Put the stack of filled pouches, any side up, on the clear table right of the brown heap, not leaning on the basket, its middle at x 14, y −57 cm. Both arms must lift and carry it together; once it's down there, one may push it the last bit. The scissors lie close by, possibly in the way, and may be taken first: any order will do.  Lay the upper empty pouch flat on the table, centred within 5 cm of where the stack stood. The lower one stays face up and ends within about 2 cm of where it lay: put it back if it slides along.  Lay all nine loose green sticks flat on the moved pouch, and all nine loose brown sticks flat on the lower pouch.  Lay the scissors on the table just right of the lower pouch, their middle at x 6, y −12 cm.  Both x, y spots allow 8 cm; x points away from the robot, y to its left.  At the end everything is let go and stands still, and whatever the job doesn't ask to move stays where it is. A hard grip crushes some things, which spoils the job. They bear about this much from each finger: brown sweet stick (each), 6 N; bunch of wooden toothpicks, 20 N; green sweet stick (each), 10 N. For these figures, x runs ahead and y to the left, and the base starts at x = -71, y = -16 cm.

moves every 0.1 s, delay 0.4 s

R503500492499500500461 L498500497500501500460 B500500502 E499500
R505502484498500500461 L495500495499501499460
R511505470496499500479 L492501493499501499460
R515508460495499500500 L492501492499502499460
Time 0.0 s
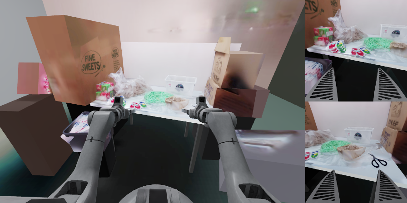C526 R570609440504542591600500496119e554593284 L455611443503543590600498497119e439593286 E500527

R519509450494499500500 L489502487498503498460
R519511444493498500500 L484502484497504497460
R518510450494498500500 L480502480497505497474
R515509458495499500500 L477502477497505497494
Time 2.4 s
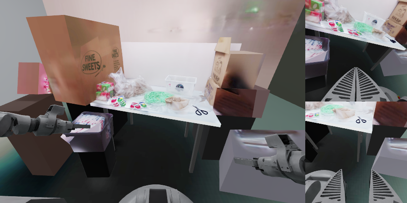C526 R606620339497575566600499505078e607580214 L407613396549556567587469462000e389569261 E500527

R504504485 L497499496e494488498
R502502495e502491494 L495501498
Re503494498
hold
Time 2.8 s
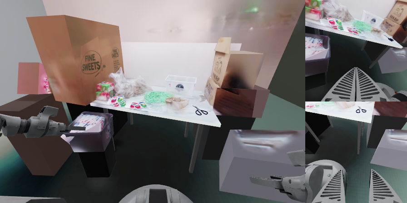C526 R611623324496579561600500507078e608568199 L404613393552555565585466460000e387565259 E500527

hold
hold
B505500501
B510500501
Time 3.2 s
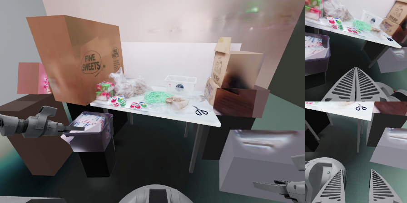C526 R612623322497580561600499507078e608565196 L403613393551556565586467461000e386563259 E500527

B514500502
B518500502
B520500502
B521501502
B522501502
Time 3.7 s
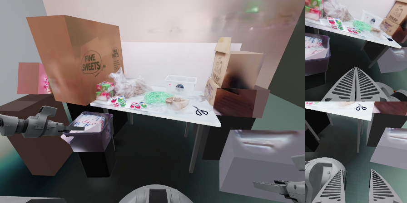C526 R612623323497579561600499507078e609565197 L403613393551556565586467461000e386562260 E500527

B522501502
B522501503
B522501503
B522501502
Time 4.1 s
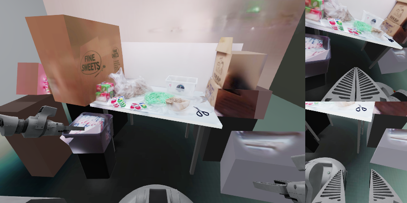C527 R611623325497579561600499506078e608565198 L403613395552556565586467460000e385563261 E500527

B521501502
B521501502
B521501502
B521501502
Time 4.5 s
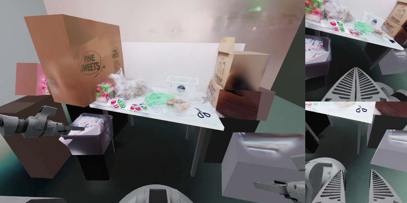C526 R610626321497579561600499506078e607568194 L402616392552556565586467460000e384565258 E500527

B522502502
B522502502
B522502502
B522502502
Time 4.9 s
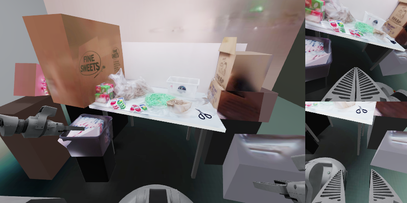C525 R611621325497579561600499506078e608563198 L403611396552556565586467460000e385561262 E500527

B521502502
B521501503
B521501502
B521501502
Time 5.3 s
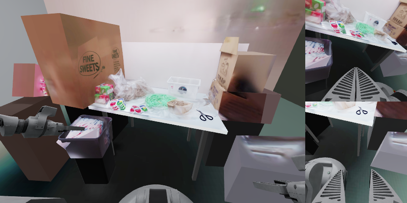C526 R611623324496579561600499507078e609565197 L402613393551556565586467461000e386562259 E500527

B522502502
B522502502
B522502502
B522502502
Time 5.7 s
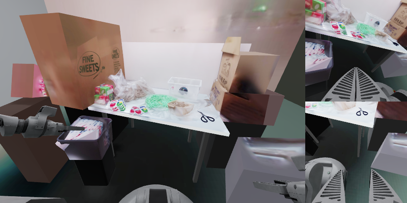C526 R611623324497579561600499507078e608565197 L403613394551556565586467461000e385562260 E500527

B522502502
B521501503
B521501503
B521501502
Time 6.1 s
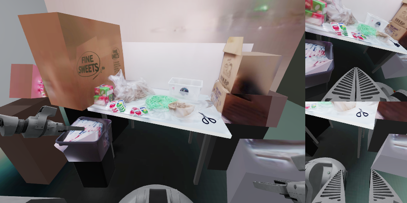C525 R610623325496579561600499507078e608565198 L401613394551556565586467461000e384562260 E500527

B521502502
B522502502
B522502502
B522502502
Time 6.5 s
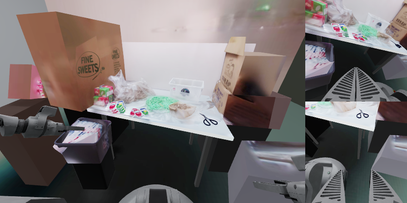C526 R611624324496579561600499507078e608565197 L402613393551556565586467461000e385563259 E500527

B522501502
B522501502
B521501502
B521502502
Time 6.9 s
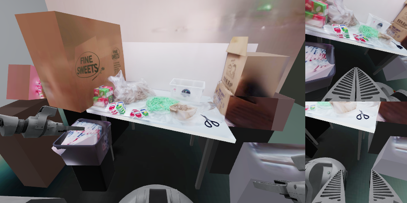C526 R610619329496579561600499508078e608561202 L401609397551556565586467461000e384558263 E500527

B521502503
B521502502
B522502502
B522502502
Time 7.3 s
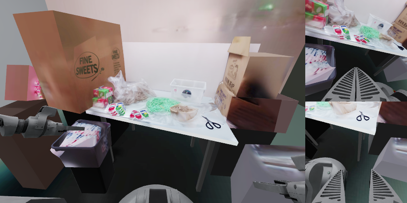C526 R609624324497579561600499507078e606566198 L401614395552556565586467460000e383563261 E500527

B522501502
B522501502
B522501502
B521502502
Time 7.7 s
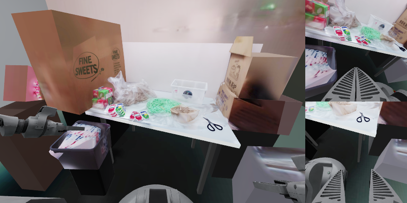C525 R609622325496579561600499507078e607564198 L400612394551556565586467461000e383561260 E500527

B521502502
B521502502
B521502502
B522501502
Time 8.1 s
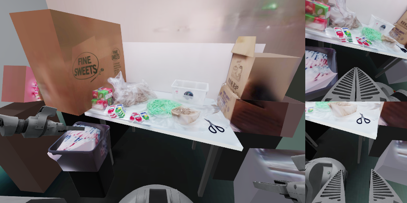C527 R611623323496579561600499507078e609565196 L402613391551556565586467461000e386562258 E500527

B522501502
B522501503
B522502503
B522502502
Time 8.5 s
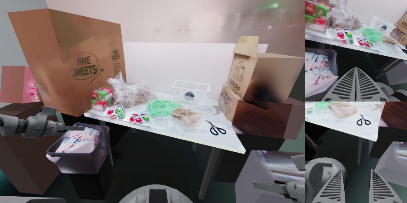C526 R611623324496579561600499507078e609565197 L402613393551556565586467461000e385562259 E500527

B521502502
B521502502
B521502502
B522501502
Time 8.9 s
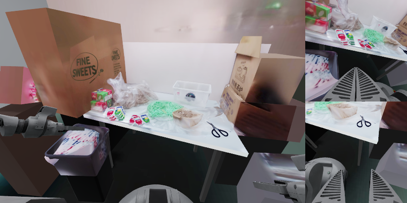C526 R609624322497579561600499506078e605566195 L401614394552556564585467460000e383563260 E500527

B522501502
B522501502
B522502502
B522502502
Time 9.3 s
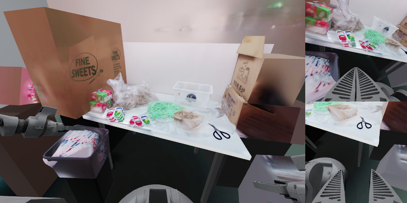C526 R614626324496579561600499507078e612568197 L405616393551556565586467461000e388565259 E500527

B521502502
B521502502
B521501503
B521501503
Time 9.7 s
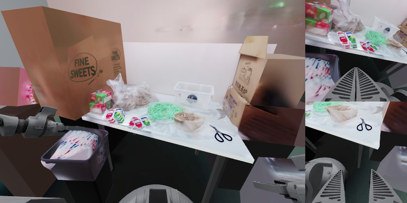C525 R612621326496579561600499507078e609562199 L403610396551556565586467461000e386560262 E500527

B522501502
B522502502
B522502502
B522502502
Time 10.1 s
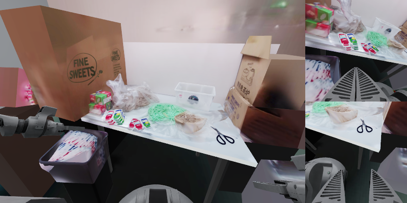C526 R611622326497579561600499507078e608564199 L403612396551556565586467461000e385561262 E500527

B522502502
B522501502
B521501502
B521501502
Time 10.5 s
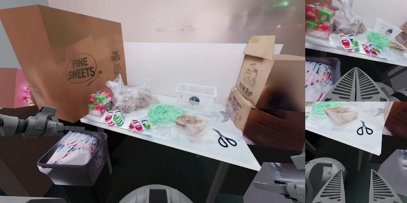C526 R610625325497579561600499506078e606566198 L401614396552556564586467460000e383564262 E500527

B521502502
B521502502
B522502502
B522502502
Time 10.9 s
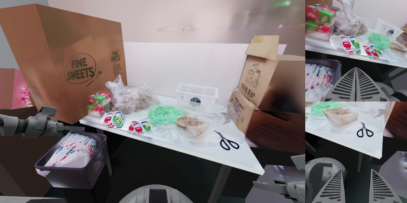C526 R612623326497579561600499507078e609565199 L404613396551556565586467461000e386562262 E500527

B522501503
B522501503
B522501502
B522502502
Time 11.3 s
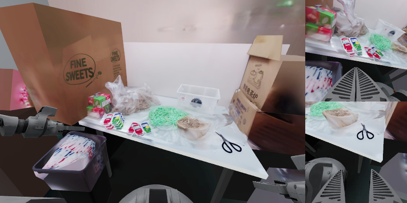C526 R610624323497579561600499507078e607565196 L401613393551556565586467460000e384563259 E500527

B522502502
B521502502
B521502502
B521501502
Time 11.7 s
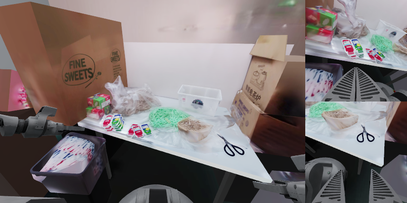C526 R611626327496579561600499507078e608568200 L402616396551556565586467461000e385566262 E500527

B521501502
B522501502
B522502502
B522502502
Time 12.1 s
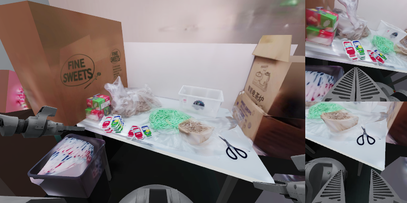C526 R611622324496579561600499507078e608564197 L402612394551556565586467461000e385561260 E500527

B522502502
B522502502
B522501502
B521501502
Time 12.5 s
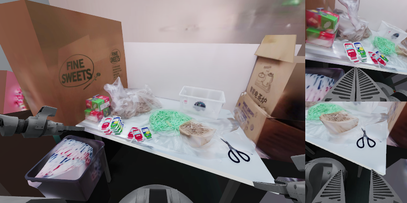C526 R611623324497579561600499506078e608565197 L403613394552556565586467460000e385562260 E500527

B521501502
B521502503
B521502503
B522502502
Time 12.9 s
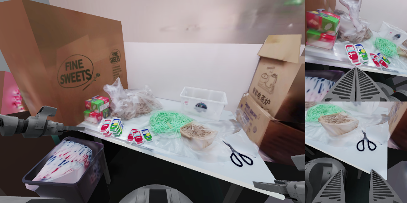C526 R610624324496579561600499507078e608565198 L402613393551556565586467461000e385563260 E500527

B522502502
B522501502
B522501502
B522501502
